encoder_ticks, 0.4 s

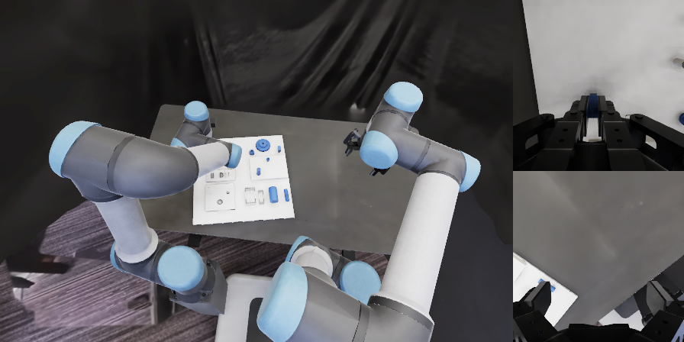R joints -204 -116 116 -90 -89 18, 334 -250 306, 0 2 -100, -68 -73 -1, 85. L joints -193 -77 127 -140 -90 -20, 470 276 40, 0 0 -100, 11 -99 0, 9. Camera -151 37 1080, 48 3 -87, 8 -100 1
-275,727,3371,1024,1034,2256,85,-150,1177,3488,456,1027,1822,9

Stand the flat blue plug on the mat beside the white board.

-275,727,3371,1024,1034,2256,85,-150,1154,3477,490,1027,1822,0
